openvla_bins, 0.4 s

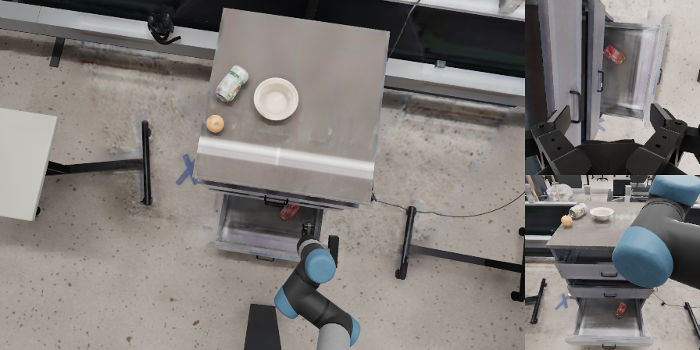R 136 211 1129, -3 -7 100, -5 100 7, 85. Camera 1137, 0 -14 -99

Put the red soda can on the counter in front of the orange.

118 157 182 137 123 175 255
